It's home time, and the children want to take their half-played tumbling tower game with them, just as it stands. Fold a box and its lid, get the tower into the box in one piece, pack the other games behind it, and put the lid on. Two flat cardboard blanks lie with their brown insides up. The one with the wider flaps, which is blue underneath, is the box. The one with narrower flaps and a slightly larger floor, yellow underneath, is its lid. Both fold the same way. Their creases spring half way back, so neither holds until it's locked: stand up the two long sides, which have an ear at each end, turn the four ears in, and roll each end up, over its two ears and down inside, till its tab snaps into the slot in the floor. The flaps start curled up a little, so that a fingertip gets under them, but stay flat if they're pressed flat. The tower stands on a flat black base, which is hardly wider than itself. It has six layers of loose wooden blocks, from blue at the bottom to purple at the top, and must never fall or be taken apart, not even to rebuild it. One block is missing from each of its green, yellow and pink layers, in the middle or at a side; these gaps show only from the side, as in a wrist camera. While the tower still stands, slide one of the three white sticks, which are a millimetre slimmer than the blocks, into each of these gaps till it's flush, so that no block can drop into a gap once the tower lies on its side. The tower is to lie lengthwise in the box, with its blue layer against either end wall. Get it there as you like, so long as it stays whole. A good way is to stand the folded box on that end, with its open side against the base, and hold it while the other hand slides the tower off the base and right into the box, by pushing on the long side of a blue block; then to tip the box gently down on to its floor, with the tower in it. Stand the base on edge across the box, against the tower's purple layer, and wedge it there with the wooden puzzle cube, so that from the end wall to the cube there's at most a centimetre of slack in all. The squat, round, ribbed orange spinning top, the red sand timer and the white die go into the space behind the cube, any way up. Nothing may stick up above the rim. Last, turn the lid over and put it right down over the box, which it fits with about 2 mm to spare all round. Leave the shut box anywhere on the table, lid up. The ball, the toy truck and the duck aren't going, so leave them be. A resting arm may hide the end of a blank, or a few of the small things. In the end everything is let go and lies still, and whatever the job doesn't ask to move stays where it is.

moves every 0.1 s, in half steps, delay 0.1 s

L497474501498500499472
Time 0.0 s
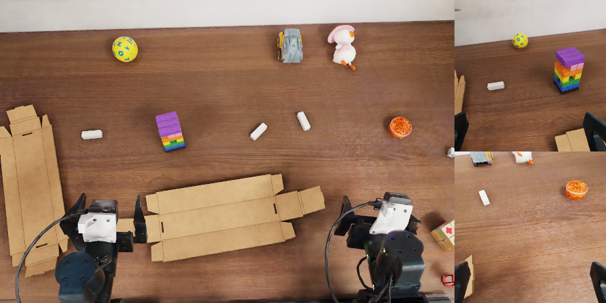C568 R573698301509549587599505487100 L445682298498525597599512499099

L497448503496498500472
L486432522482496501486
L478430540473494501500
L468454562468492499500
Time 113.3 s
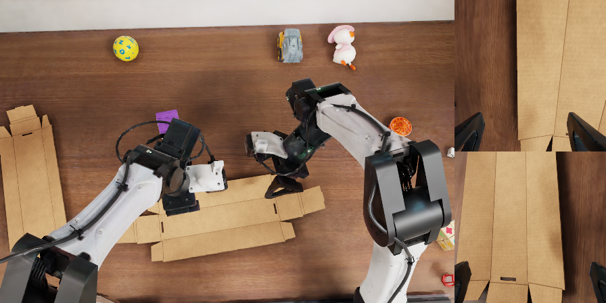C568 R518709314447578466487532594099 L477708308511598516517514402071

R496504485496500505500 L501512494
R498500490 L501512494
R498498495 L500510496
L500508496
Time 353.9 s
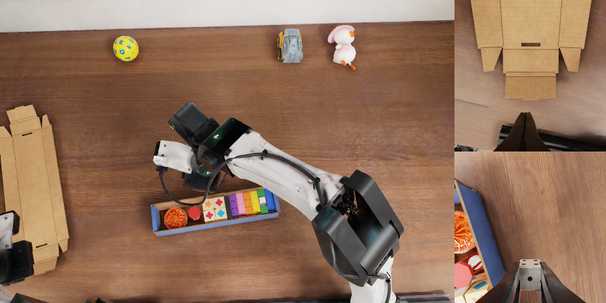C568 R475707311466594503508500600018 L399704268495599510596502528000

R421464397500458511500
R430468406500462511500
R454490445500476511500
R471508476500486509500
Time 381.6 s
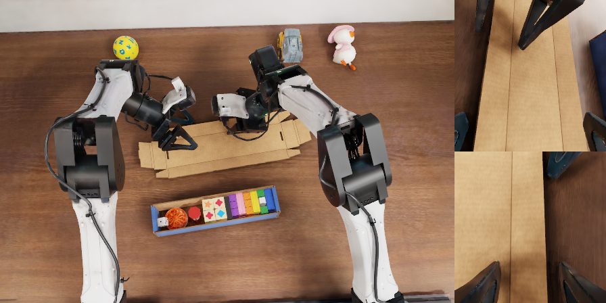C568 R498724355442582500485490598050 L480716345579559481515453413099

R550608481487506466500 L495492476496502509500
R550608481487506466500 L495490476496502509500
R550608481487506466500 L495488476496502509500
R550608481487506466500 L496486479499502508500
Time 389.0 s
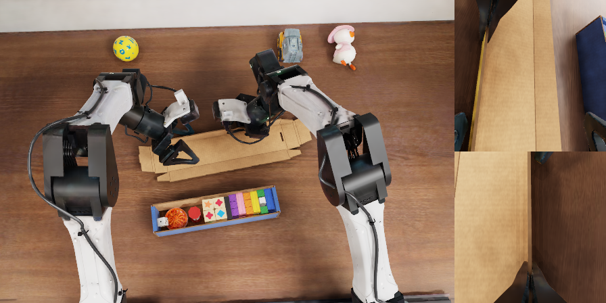C568 R499724350443581491482498598003 L481713335576563483517456412100

R538594478490502467498
R532578482491502472498 L497498501513500506500
R525562487495502476498 L497496501524500511500
R520546494497502481498 L496488494532500516500
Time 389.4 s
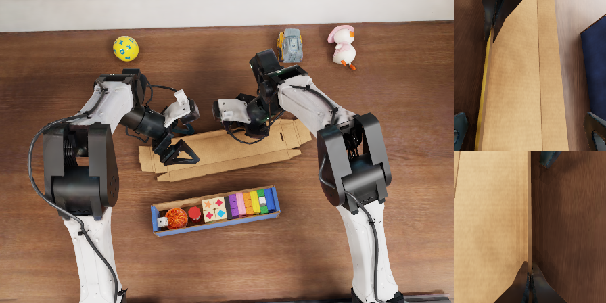C568 R499724350443581491482498598003 L481717336575565486517460410100

R513530499499502487498 L495464498541502520500
R509514504502502490498 L498456499547502523500
R502498510504500495498 L500460496547502523500
R502500510504500495498 L500466491544500524500
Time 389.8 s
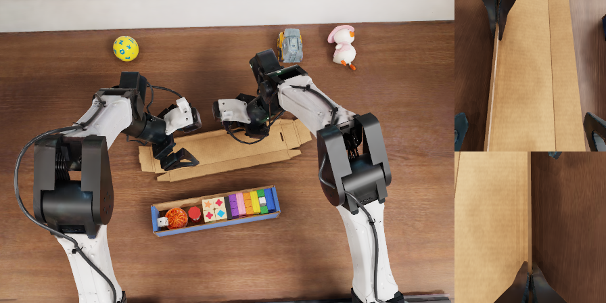C568 R499724350443581491482498598003 L480715337569572501519482403100

R504500511505500494498 L498468490542500523500
R505502524505502494498 L499468488543500521500
R505502537505502494498 L499468488546498520500
R506502546505502494498 L500470485547498517500
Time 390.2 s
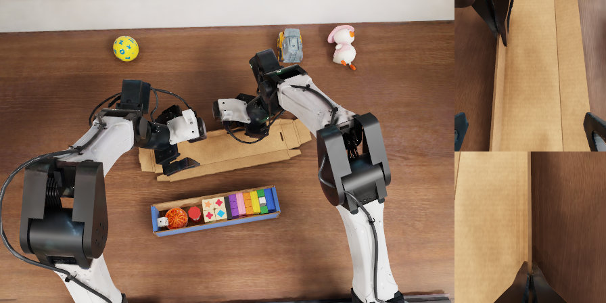C568 R498724350443581490482499598003 L481712336561576522519513403100

R504502550507502494498 L503472484545498516500
R506502540507500494498 L504478482544496515500
R511502529507500494498 L503482484544496513500
R513502521507502494498 L500488485536496512500
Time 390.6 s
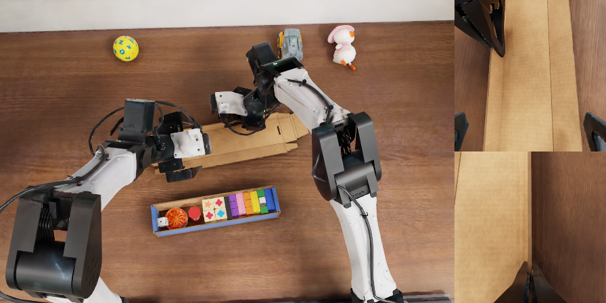C568 R497724354443581490482499598003 L482711334557570542517540410100

R513502519507502494498 L498492486528496510500
R513502519507502494498 L497490492518496508500
R513502519507502494498 L498486495511498505500
R518516514504502491498 L498480499509498504500
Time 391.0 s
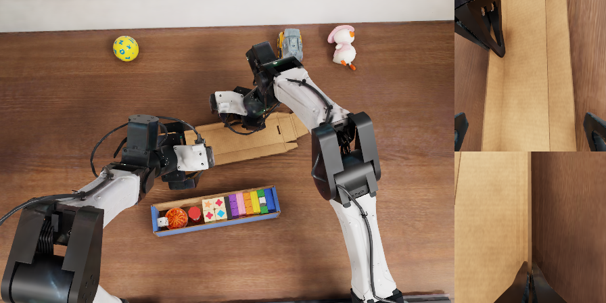C568 R497724354443581490482499598003 L482712333554568549517548414100

R519528506501502487498 L500476500510498502500
R522540499498502484498 L500478500510498502500
R525552493496502481498 L500476500508500501500
R525552493496502481498 L500482500
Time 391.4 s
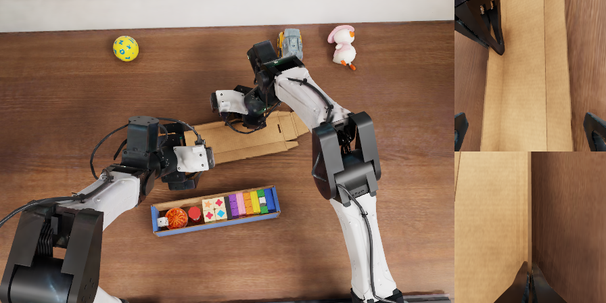C568 R498724355443581491482498598003 L482711333554568551517550415100

R530562491495502478498 L500490500
R532570488492502474498
R535576485492504474498
R535576485492504474498
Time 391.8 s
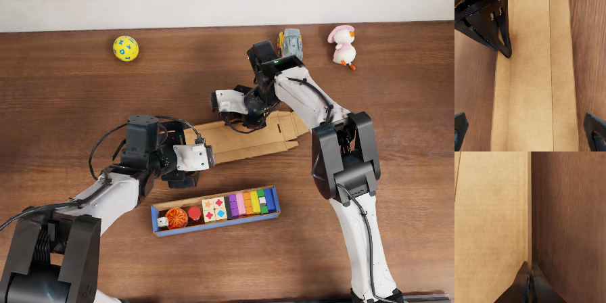C568 R498724355443581490482499598003 L482709333553566552517552416100

R536582483491504472498
R539588480489504471498
R540592478490504469498
R543598477489504466498
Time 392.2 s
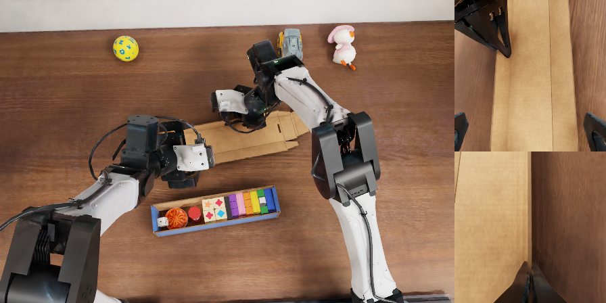C568 R498724355443581490482499598003 L482709333553567552517552416100

R544602476489504466498
R543602477489504466498
R544602476489504466498
R544602476489504466498
R544602476489504466498
R544602476489504466498
R544602476489504466498
R544600476489504466498
R544602476489504466498
R545604472487504466498 L501510498
R547606468488504464498 L501520498
R547608468488504464498 L501518498
R547608468488504464498 L499522502
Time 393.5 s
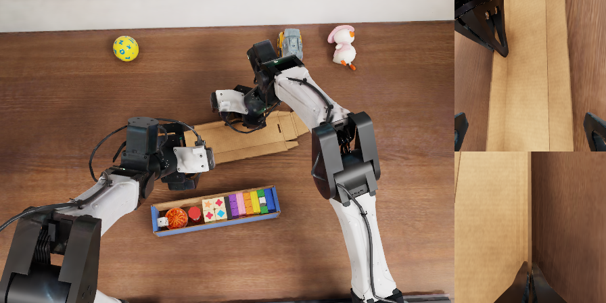C568 R498724355443581491482499598003 L482710332553567552516552416100

R547606468488504464498 L500528500
R547608468488504464498 L499532502
R547608468487504466498 L501534498
R547606468485504465498 L500536500
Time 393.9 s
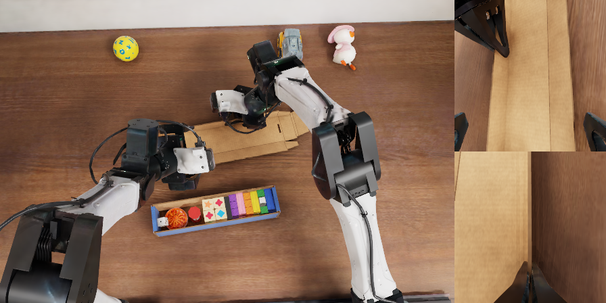C568 R498724355443581491482498598003 L482711333554566553517554417100

R547608468486504463498 L500536500
R547608468486504463498 L498536499
R547606468485504465498 L499532497
R547606468485504465498 L498524499
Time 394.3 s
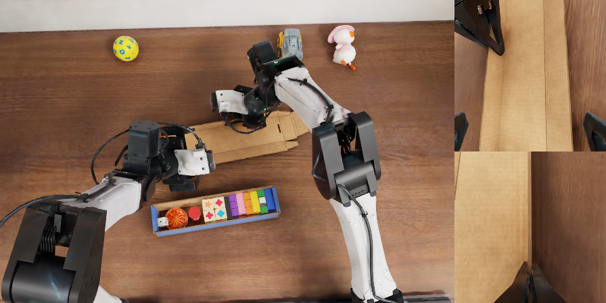C568 R498724355443581491482498598003 L482713332554566553517553417100

R547606468488504464498 L499522502
R547606468488504464498 L500522500
R547608468485504465498 L500522500
R547608468485504465498 L498516499
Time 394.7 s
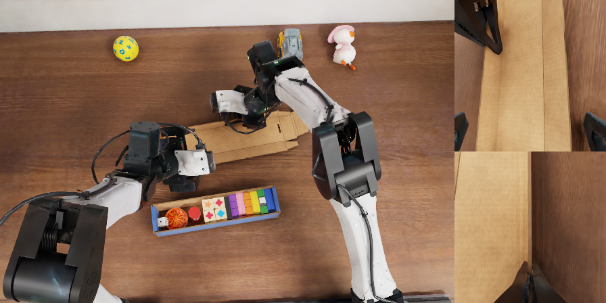C568 R498724355443581491482498598003 L482715332553566553516553417100

R547606468485504465498 L499508502
R547606468485504465498
R547606468485504465498
R547606468485504465498
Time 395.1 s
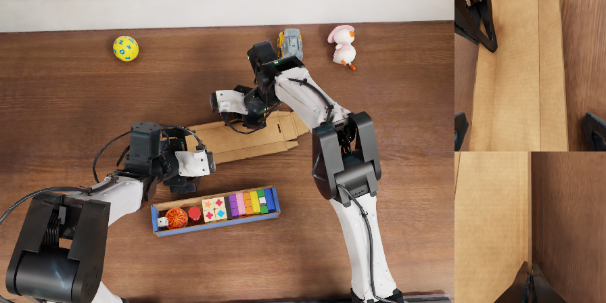C568 R498724355443581491482498598003 L482716332553567552516552416100

R545606467485502465498 L497500507
R544606465485502465498 L494500513
R542606464485502465498 L492500518
R541606461482502466498 L495500522
R542606460482502466498 L491500525
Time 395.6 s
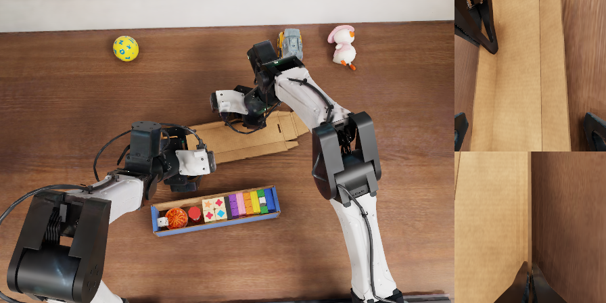C568 R498724355443581491482498598003 L483716333554566551516552416100

R540604459482502466498 L489502526
R538604458482502466498 L487498520
R539604456480502467498 L486496516
R541604457482502468498 L487494514
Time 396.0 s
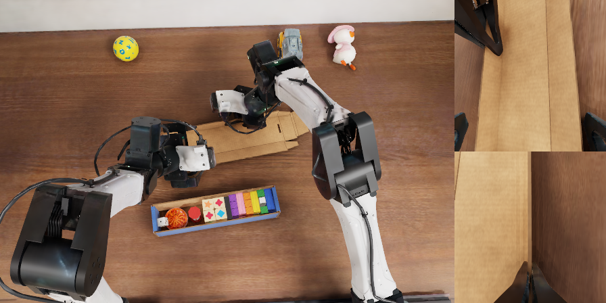C568 R498724355443581491482498598003 L483716335555566551516552416100

R540604459482502466498 L486490516
R539604456482502466498 L488488517
R539604456482502468498 L487486518
R541604457482502468498 L488482521
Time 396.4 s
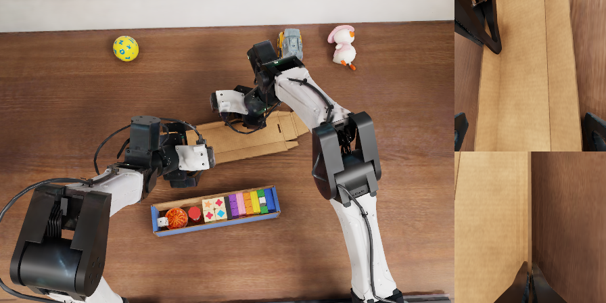C568 R498724355443581491482498598003 L482716335555567550515551415100

R541604457480502465498 L489480524
R539604456480502467498 L489478524504496502500
R540604459482502466498 L491478525504496502500
R540604459482502466498 L489478524504496502500
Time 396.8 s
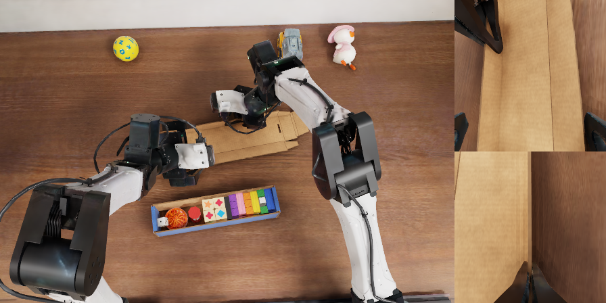C568 R498724355443581491482498598003 L482716336555568549515550415100

R540604459482502466498 L489476526506496501500
R540604459482502468498 L489478524506496501500
R540604459482502466498 L489480524504496500500
R540604459482502466498 L489480524504496500500
R540604459482502468498 L489480524506496501500
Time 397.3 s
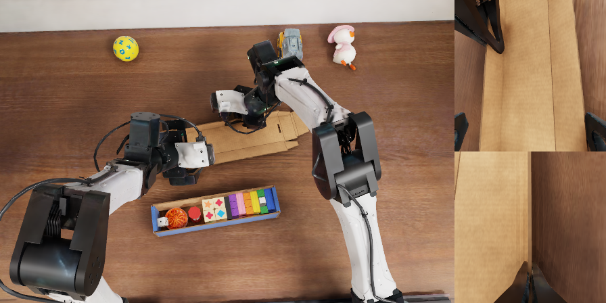C568 R498724355443581491482498598003 L482716336555568549515550415100

R540604459482502466498 L489480524506496501500
R540604459482502466498 L489480524506496501500
R540604459482502466498 L490480522506496501500
R540604459482502466498 L490480522506496501500
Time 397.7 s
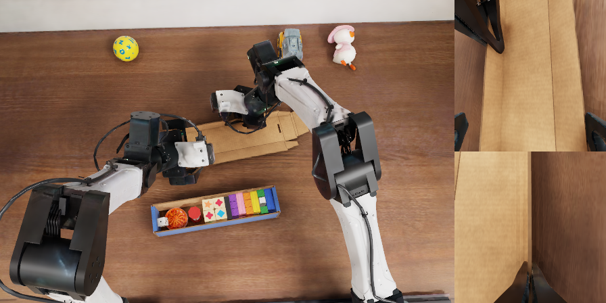C568 R498724355443581491482498598003 L482715336555568549515549414100

R540604459482502468498 L491482520506496501500
R543604458482500468498 L493486516506496501500
R541604457482500468498 L496488514505498502500
R539604456482500466498 L494490513505498502500
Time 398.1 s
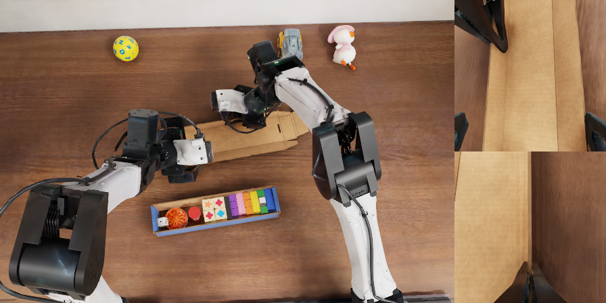C568 R498724356442581492483498598003 L482715337555568549516549414100

R539604456482500468498 L498486510505498502500
R539604456482500468498 L498486504
R539604456482500468498 L501488498
R540604454482500468498 L502486495
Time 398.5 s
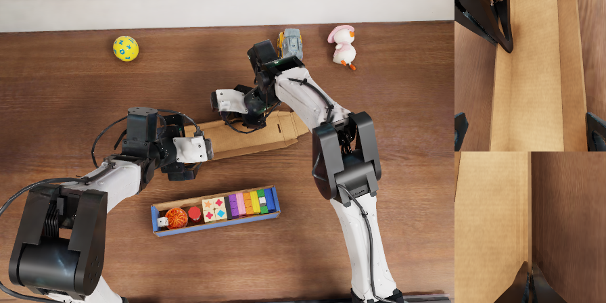C568 R498724356442581492483498598003 L481714338554567550516550415100

R540604454482500468498 L502488496
R540604454482500466498 L500492500
R540604454482500468498 L499494502
R542604455482500468498 L498496504
R542604455482500468498 L499496502
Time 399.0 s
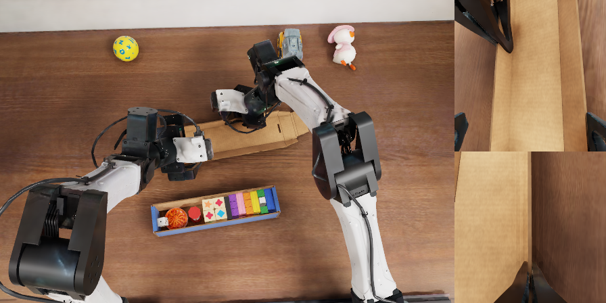C568 R498724356442581492483498598003 L481714339554567550516550415100

R540604454482500468498
R538604453482498468498
R540604454482498468498
R540604454482500468498
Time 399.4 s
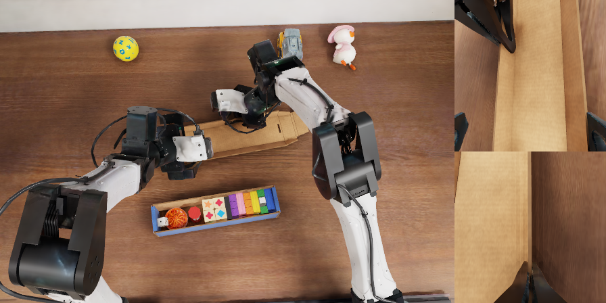C568 R498724356442581492483498598003 L481713339554567551516551415100

R540604454482500468498
R540604454482498468498
R540604454482498468498
R540604454482498468498 L498498504
R538604453482498468498 L499498506
R538604453482498468498 L500500511495500498500
R540604454482498468498 L498504514488500497500
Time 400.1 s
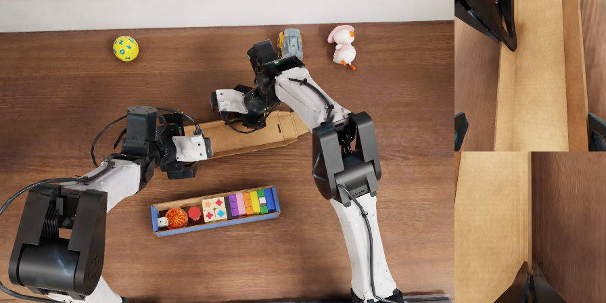C568 R498724356442581492483498598003 L481713340553567551516551416100

R540604454482500468498 L498510514483502495500
R539604456482500468498 L499520513479502493500
R540604454482498468498 L499520513475502491500
R540604454482498468498 L500522509474500490500
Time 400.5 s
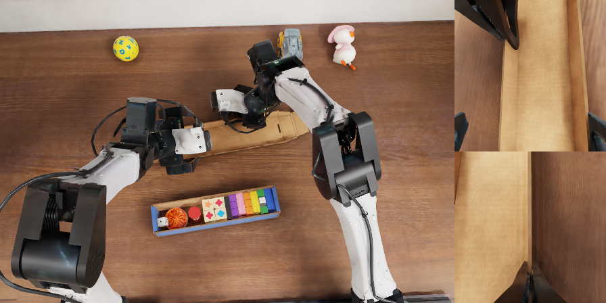C568 R498724356442581492483498599003 L480713342554571546516544412100

R540604454482498468498 L501522507472500490500
R540604454482498468498 L500524504469500491500
R538604453482498468498 L500526504465500489500
R538604453482498468498 L499526502466498487500
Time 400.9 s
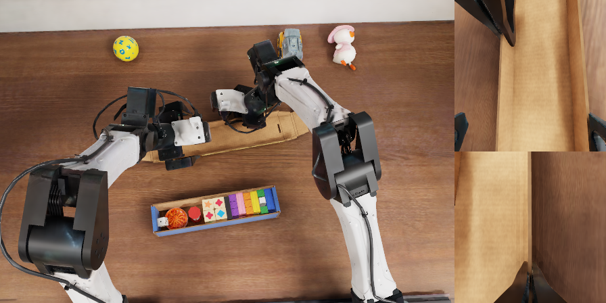C568 R498724356442581492483498599003 L480715343555576535517531406100

R538604453482498468498 L500528500466498487500
R540604454482498468498 L501528498466498487500
R540604454482498468498 L502530496464498486500
R540604454482498468498 L502530495464498486500
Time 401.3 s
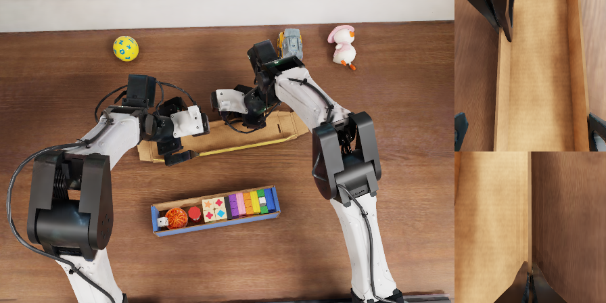C568 R498724356442581492483498599003 L480716344556579523517516403100

R540604454482498468498 L502526495473498488500
R540604454482498468498 L503522493483498490500
R540604454482498468498 L504520491487498490500
R540604454482498468498 L504520491489498491500
